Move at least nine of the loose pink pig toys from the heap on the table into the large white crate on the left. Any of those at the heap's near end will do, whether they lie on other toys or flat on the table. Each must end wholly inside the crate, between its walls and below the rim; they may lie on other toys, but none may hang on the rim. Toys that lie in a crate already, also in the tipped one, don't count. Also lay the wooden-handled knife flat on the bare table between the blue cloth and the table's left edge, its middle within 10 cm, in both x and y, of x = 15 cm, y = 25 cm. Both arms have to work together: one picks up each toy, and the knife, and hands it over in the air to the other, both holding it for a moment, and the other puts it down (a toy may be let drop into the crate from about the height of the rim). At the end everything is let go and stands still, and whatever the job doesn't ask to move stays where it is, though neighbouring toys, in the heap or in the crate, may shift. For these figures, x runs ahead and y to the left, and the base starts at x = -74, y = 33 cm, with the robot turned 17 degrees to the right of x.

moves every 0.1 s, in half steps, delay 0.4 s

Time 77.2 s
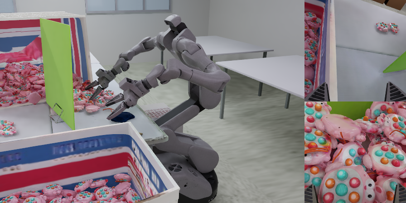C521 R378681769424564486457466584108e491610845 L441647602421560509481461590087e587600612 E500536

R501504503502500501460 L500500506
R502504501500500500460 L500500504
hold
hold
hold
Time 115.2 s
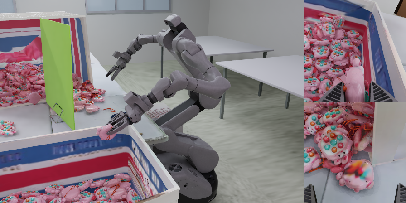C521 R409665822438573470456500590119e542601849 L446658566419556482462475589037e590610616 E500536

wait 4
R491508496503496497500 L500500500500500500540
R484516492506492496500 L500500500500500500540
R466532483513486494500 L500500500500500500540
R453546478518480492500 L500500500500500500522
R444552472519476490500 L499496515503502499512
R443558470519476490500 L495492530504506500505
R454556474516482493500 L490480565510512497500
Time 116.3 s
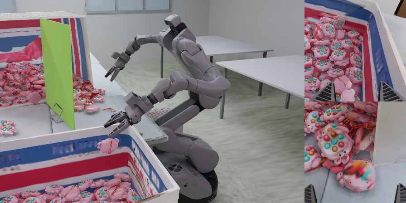C521 R406668821442576470452498588119e535600851 L446657566419556482463475589076e590610616 E500536

R464552477510488495500 L486470591512516496500
R470540484504494500500 L484464614512520496500
R475532488 L482460630513524494500
R479524492 L482464635514526492500e488440476
R483518494 L482468635514526492500e486430475
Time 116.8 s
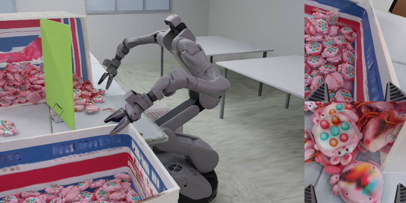C521 R396684815454584472439492579119e515598853 L445655577419558490467469589087e589608615 E500536

R485510494 L486482619513522494500
R488504493 L489488607511520494500
R490498494499498504460 L492492576508514497500
R493496495499498502460 L493492551505510498500
R500500500500500500500 L500500500500500500500
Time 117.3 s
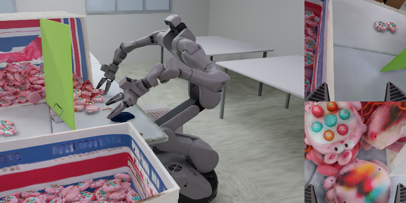C521 R393692814454584473438491578119e510599853 L440646609422561515484458589087e586599611 E500536

R500500500500500500504 L500500500500500500500
L501502509
L501502513
R502500501500500500460 L502500507
R501498498500500500460 L502498507
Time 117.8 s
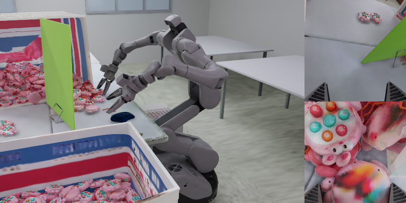C521 R392692814454584473438491578100e510599853 L439645617424562521488455589087e583596609 E500536

R501498498500500500460 L500498506
R501500498500500500460 L500500506
R500500500500500500460 L500500504
R498498499
R500498500
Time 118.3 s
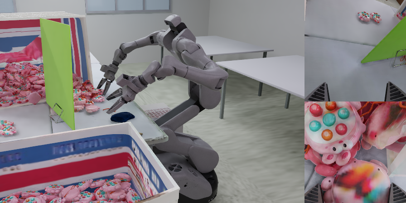C521 R393692814454584473438491578099e510599853 L439645618424562522489455588087e583596609 E500536

R500500500
hold
R500490500
R502482501
R509456499496500505490
R516436498495500509490
R520414486489500517490
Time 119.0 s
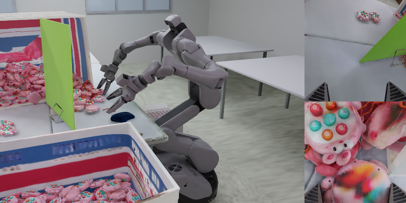C521 R393691814454585473438491578099e512599853 L439645619425562523489454588087e583595609 E500536

R525400475486500525490
R519394445482496530490 L499500515503502499500
R520404426480494529490 L497498529503504499500
R518428402479486526490 L493492553505510498500
R520450388479480522490 L490488577510514497500
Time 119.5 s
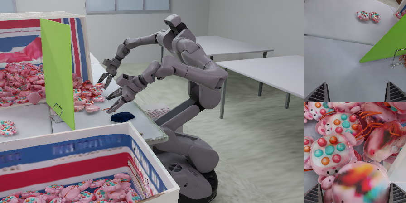C521 R397671809443575466439490579099e524600852 L439645620425562523489454588087e582594609 E500536

R521472373480472518490 L484484599511518498500
R519480366481470516490 L483482618512522496500
R521482362481468516490e482538491 L482478624512522496500
R521482360481466516490e471540491 L481478623512522496500e440434488
R516480363481468516490 L481480623514524497500e432450487
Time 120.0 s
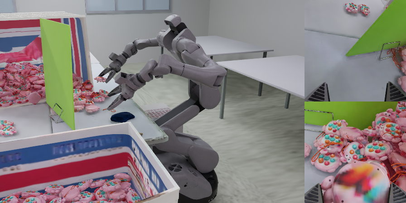C521 R402659785438558446431492571099e535605850 L438644635429562534496448585087e578589607 E500536

R516482365481468516490 L474462618513522501500
R518482363481466516490 L464444621511522504500
R517480365480468518490 L460440639513524505500e396602475
R517478367482468519490 L457446651513526505500e382618485
R514476370482468519490 L455452644512526507500e383594498
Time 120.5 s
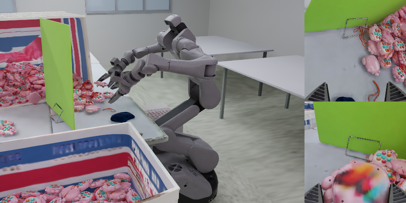C521 R410658746454538420413495548099e526614847 L436645667443560556506435576087e561584603 E500536

R512466385485476516490 L454476598508514507500
R511456399490482515490e436528477 L458504570505506504500
R519452422493488512490e465520485 L464518550
R518450441496494509490 L467518541
R521470461 L475514527501498503473
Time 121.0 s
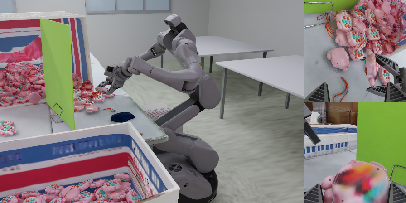C521 R416657717471523407404493528099e511620845 L429641694453555569517430569087e544598601 E500536

R518484475 L482508519501498503473
R509492488 L490506509499500502460
R503496497 L494504504500500500460
L496502500500500500460
L500494506502500501470
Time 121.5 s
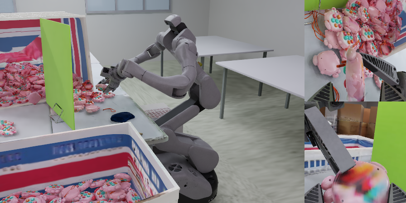C521 R421649703476518405403489523099e504623843 L423646703452554569518429568050e534606604 E500536

L500496506502500501470
L500496506502500501470
L500496504
L500496504
L502496505
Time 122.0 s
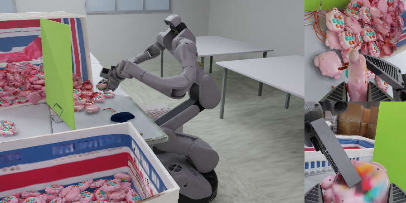C521 R421648702475518405403489523099e504623843 L422647702452555569518429569031e534607604 E500536

L500496504
L500496504
L502496505
L502496505
L500496504
R506498513500500500523 L500496504
R507496526500500500523 L502496505
R504502557503502497521 L508492490
R501502582506504496505 L512484479
R493516607512508490500 L522480453497498501490
R485528623518512488500 L530476432496496500490
R477534628520514486500 L535484404491490501490
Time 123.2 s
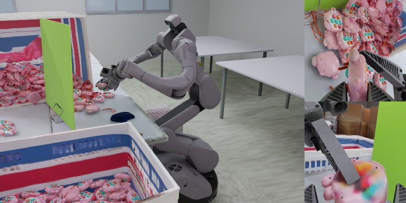C521 R421646708475519405403487523119e508621844 L423645703452554569518429568031e536605604 E500536

R471532630521514484500 L532490384487486501490
R467532631523514485500 L528510371485480501490
R465530630522514487500 L521518367483478500490e586468510
R465528630522514487500 L520534364481476499490e572506515
R463528631522514487500 L523538367485476499490
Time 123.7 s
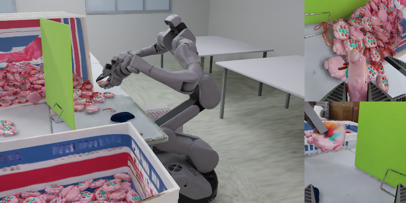C521 R414649741468537413405490530119e519614848 L428636680444555562516434573031e551595602 E500536

R462528633524514488500 L526544371488478498490
R462528633524514488500 L524540370488478498490
R463526629523514490500 L520530370487476499490
R463524629523514490500 L516522369485476501490
R469522614521512491500 L515518366486476503490
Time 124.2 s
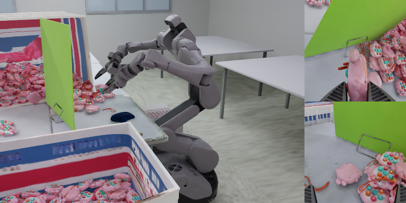C521 R405654774463556426409493540119e519608851 L431636646431560540503447584031e569593604 E500536

R472520601518510492500 L514514364486476503490
R479514571514508492500 L514514368486476503490e532508512
R485510550510506495500 L512512368485476505490e532496512
R494506526505502498500 L515528371486478503490
R499504513 L515534373486478503490
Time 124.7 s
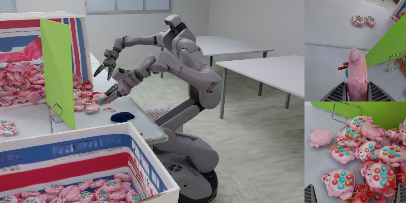C521 R397658802461570441413492548119e515604852 L434639611422561516486459590031e577601608 E500536

R500502506 L514546381488480504490
R500502504 L511558387490480505490e519512512
R500502504 L510566407492484503490e518506509
R499502504 L511572421493486502490
Re501486503 L509552443495490502490
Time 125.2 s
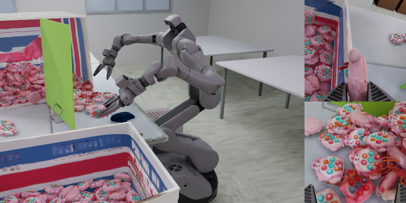C521 R395659806461573443413492549119e512602852 L437644582419559494472470591031e582605610 E500536

Re503486503 L507534460497492501490
L504518478
L504508489
R499496497 L503502493
R498498499 L503502493
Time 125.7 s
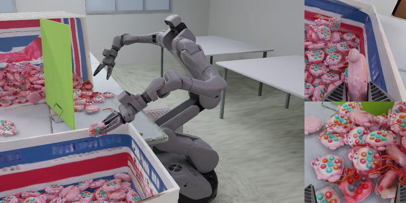C521 R396660807462573444413492549119e512601853 L438657565419556483463474589030e584608612 E500536

L503502493
L503502493
L502502494
hold
hold
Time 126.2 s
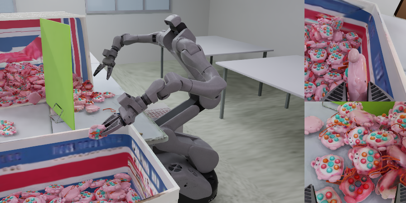C521 R395659806462573444413492549119e513601853 L438658564419556483463474589030e584609612 E500536

hold
hold
R501506485500494500500 L500500500500500500540
R503512471501488498500 L500500500500500500540
R507528438502478494500 L500500500500500500540
R507538415503468493500 L500500500500500500527
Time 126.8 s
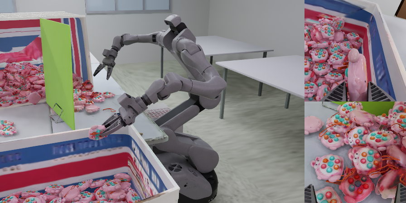C521 R395659806462573444413492549119e511600853 L439658564419556482462474589030e584609612 E500536

R507546402503462493500 L499496513500502500518
R504548401503460493500 L497492525503504499508
R502552415502464494492 L497488552506510496500
R498556433502470494492 L494478571508514497500
R499556457501480496491 L492470593510516497500
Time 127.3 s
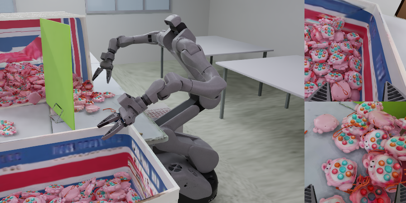C521 R397669789480575438404496527119e499599850 L439657564419556482463474589087e584608612 E500536

R480530469500488504500 L491468608512518496500
R467498474499494508500 L492470598510518495500
R465484480498496510500 L494472581508516495500e494460487
R482490491 L495480558506512496500e498460489
R493496497 L498490540501508496500
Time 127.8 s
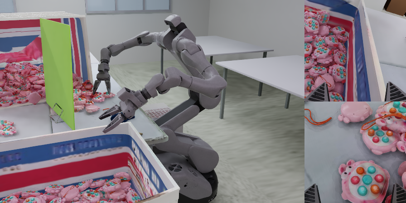C521 R401686777497577437400504509107e486600845 L438653582419559496471467590087e584606612 E500536

Re503520499 L500496522
R501504503e504520500 L499496513
R499496497 L499498508
L499498508
R504504501 L499500508
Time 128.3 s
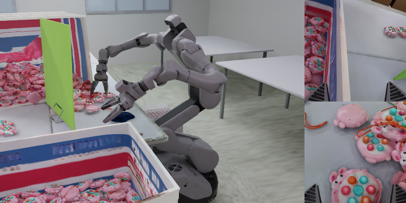C521 R397685775495577436400499507107e483602844 L437648594421561505478463590087e583601610 E500536

L499500508
L500500506
hold
hold
hold
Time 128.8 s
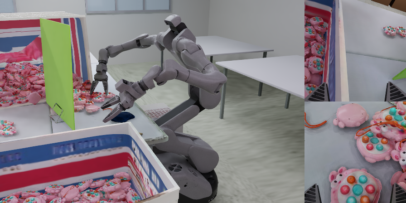C521 R396684775495577436400499507107e484604844 L437648595421561505478464590087e583601610 E500536

hold
R503506499 L500498517502502501500
R501510498 L499496532504506500500
R498518495 L497494563510512497500
R492518488497502501500e499532491 L495490590512516496500
R491516486e501546487 L492484610513520494500e483458487
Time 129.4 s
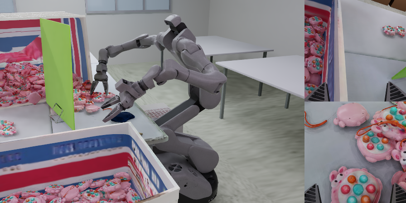C521 R397685775496577436400500507107e484606844 L436648598421561507479463590087e582599609 E500536

R486510480 L490482627513522494500e476452484
R490506488 L490486614510520495500
R490504494e500530489 L494486600510518495500
R493500497501500503460e502532488 L492484570509512499500
R494494493497500501460 L492488544504508500500e483498494
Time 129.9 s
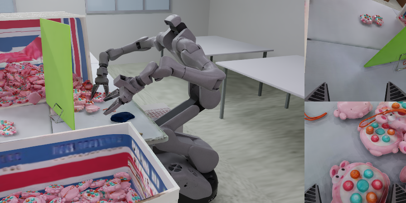C521 R398692773496577436400501508107e484610842 L435645622426562525491453588087e579595607 E500536

R498496495498500499460 L494494521
R496498500500500500460 L493486502
R497498501500500500460 L498494499
R497498501500502500460
hold
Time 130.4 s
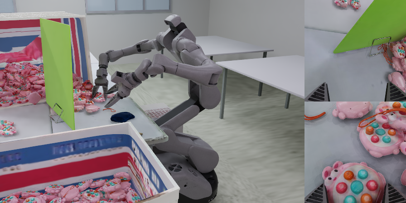C521 R397692772496577436400501508086e484615841 L434643639431562537499448585087e574589605 E500536

hold
hold
hold
hold
R502492501
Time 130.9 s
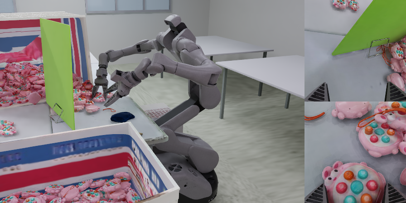C521 R397692773495577436400501508086e484615841 L434643639430562537499448585087e574590605 E500536

R504484501
R511466500496500500490
R517450500494498500490 Le496522500
R531434491488498498490 Le496526500
R534418479484500496490e528508506 L496492500
R539418459482500497490 L499496515502502501500
R537416442481500499490 L497496531504506500500
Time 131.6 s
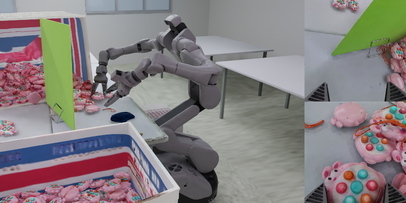C521 R396684773493575434400498508085e486614842 L434644639431562537498448585087e574590605 E500536

R538432423476500501490 L495494562508512497500
R537448409471502502490 L492486583510514495500
R532466394466504506490e546532498 L488478605512518496500e450486485
R529478385460506508490e552540494 L486476619512522496500e438498483
R537490381458504510490 L476452624512524502500
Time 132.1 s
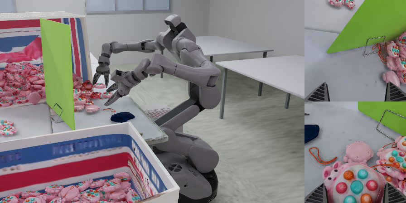C521 R404660758492561421400499508085e494618843 L434643649434561544502443582087e569591604 E500536

R532484377457504511490 L471444620511522504500
R527472380459506512490 L467454614510520506500
R525466385461506513490 L468468612509518505500e411572502
R525466400470504512490 L469494597506514502500e419568510
R525458413477504510490 L467510586504510501500
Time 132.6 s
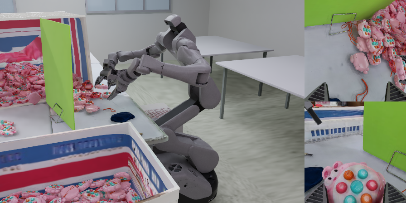C521 R412657728485530406401497514085e504629838 L432641679447557563512432572087e554592602 E500536

R525458435486502508490 L464520561
R525460452494500504490 L465520547
R519474469 L474516533499502502473
R515486478 L482510523499502502473
R508496490 L489506513497502501460
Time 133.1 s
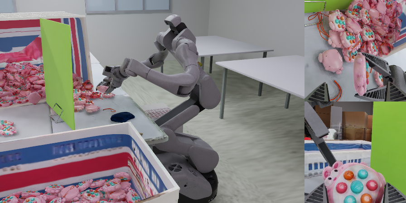C521 R419650706481510402402494519085e510639831 L425644699452554569517428567087e539604603 E500536

R506500496 L495502509497502501460
R503502499 L495500502495502502460
L494504498495500502468
L494504498495500502468
L494504498496500500468
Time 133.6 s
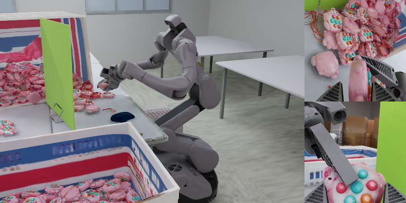C521 R421647703481509402402494519085e511639831 L423645703452552571518427566033e535608605 E500536

L494504498
L494504498
L495504496
L497504497
L497504497
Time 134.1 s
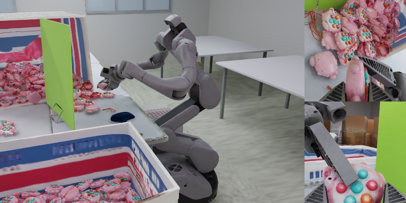C521 R421647703481509402402493519085e511639831 L423645703452553570518428567033e534608605 E500536

L496504499
L496504499
L496504499
R506498513500500500536 L497504497
R507498526500500500536 L495504496
R509500555501508496532 L501494485
R512504575503514493508 L512484479
R521518596510524485500 L527474457497500501490
R520526610514532480500 L539472438496498500490
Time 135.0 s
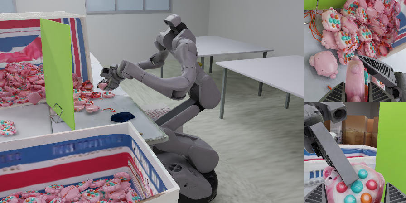C521 R422646707479510403402493520115e517636833 L423645702452553570518428567033e536606604 E500536

R526540617516538474500 L543480410491492501490
R522544620518544470500 L542488390489488502490
R522542620518546470500 L540508380485484501490
R522540620517546472500 L537524375483480500490e587480512
R519538623519546473500 L534532372484478498490e576524519
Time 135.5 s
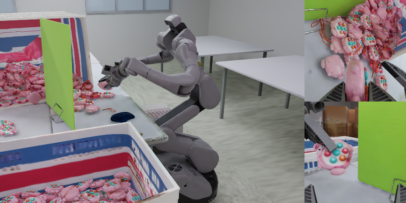C521 R423648730460521411409499541119e536626838 L427638688447554565517431570033e546600602 E500536

R519538623519546473500 L539544376487478495490
R519536623519546473500 L535538374488478498490
R519534623519546473500 L533530375487480499490
R518534620521544474500 L528524376489478502490
R518534620520544476500 L525518373488478504490
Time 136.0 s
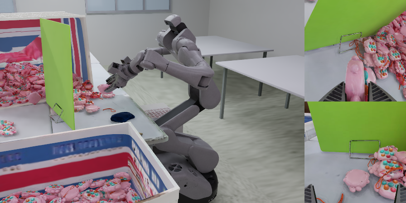C521 R426655761436546439434507575119e561610836 L433636653433559545506443582033e567594604 E500536

R516528603517538479500 L525518373489478502490e542510518
R514522587513532482500 L525514373488478504490e541496516
R507514559511522487500e480482524 L525518374486478503490
R504510540507514492500e483482521 L524518376487478501490
R503506520503506497500 L523520378488480504490e525510514
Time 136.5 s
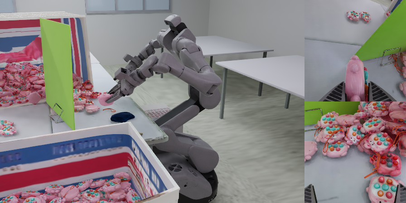C521 R430663792430568476470504595119e567602834 L438638618424561523490455589033e578603609 E500536

R499502508 L521524378487480506490e528504515
R496498505 L522552386490480503490
R497498503 L520566392492482503490
R497498503 L515568410492484503490
R497498503 L513566426494486504490e515508510
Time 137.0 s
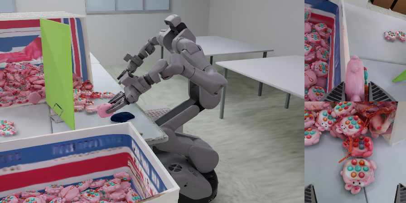C521 R431665800433573487481500598119e564600838 L444641584419559498474468591033e586605612 E500536

L509552450497492503490e512500507
L511542466498494499490
L504518484
Re498492506 L501508496
Re498492506 L500506500
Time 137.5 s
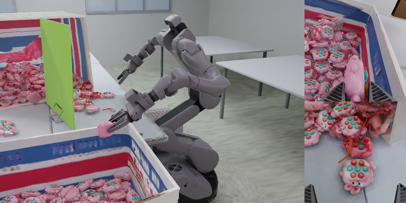C521 R431665800433573487481500598119e564600838 L447656562419556483464474589033e589608615 E500536

L500504500
L500504500
L502504501
L502504501
hold
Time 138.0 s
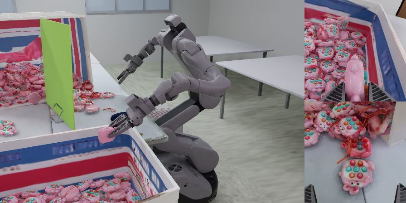C521 R431665801432573488482500598119e564599838 L448658560419556482462474589033e590608615 E500536

hold
hold
R490508498500500496500 L499502502500500500540
R480516497500500494500 L499500502500500500540
R456530492502498490500 L500498500500500500540
R441546486504498484500 L500498500500500500525
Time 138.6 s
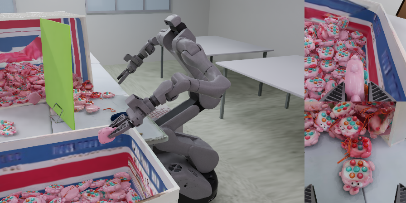C521 R431665801433573487482500598119e559599841 L448658560419556482462474589035e590609615 E500536

R432552482505498482500 L497494514502502501515
R426554480505496482500 L496490528504506500507
R434552483502498488500 L491480563507512498500
R447552486501498492500 L486472587510514497500
R468544490 L484466609512518496500
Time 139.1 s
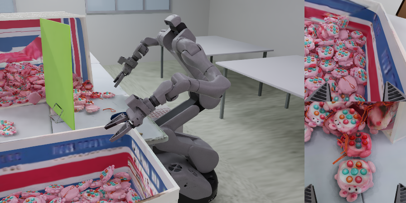C521 R419676800443581490482500598119e539601849 L448658561419556483463473589087e589609615 E500536

R478538491 L481462621513522494500
R483530494 L481464628513524494500e492452482
R484524496 L482468630513524494500e492442482
R488516498 L486482615513520494500
R493508497 L487486600510516495500
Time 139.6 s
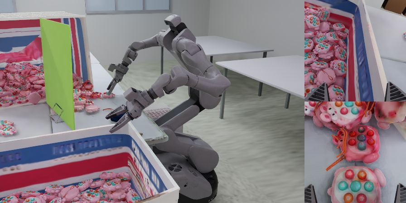C521 R410689797448585490481500598119e520602853 L444651586420560501475464590087e588605614 E500536

R494502498499500502460 L490490571508512497500
R496498499499500502460 L492494548505510498500e492470493
R496498499500500500460 L495496524e497478497
R496498499500500500460 L499500508
R498498499500500500460 L499498504
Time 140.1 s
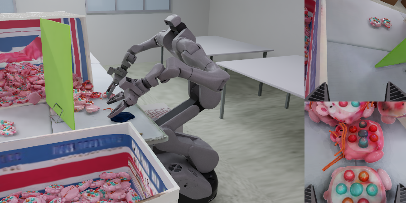C521 R408692797447584490481500598100e518602852 L441646611423562519487457589087e586597610 E500536

R500498500500502500460 L499496504
L499496504
hold
hold
hold
